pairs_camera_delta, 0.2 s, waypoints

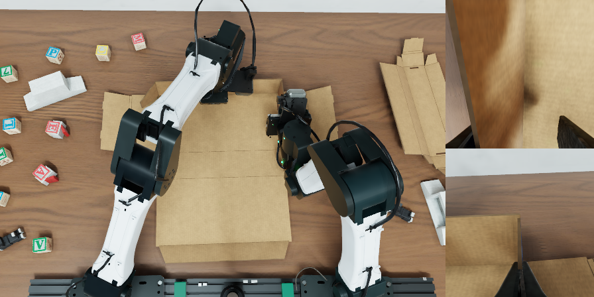R 153 -124 939, -6 -84 55, 100 -4 4, 2. L -27 -150 954, -5 8 100, 4 100 -8, 51. Camera 903, 2 -32 -95

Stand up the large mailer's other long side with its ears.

R: grip=-2 | L: position x=-3 y=-4 z=+10 rotation rx=+0.8 ry=+0.4 rz=-0.1 grip=-1
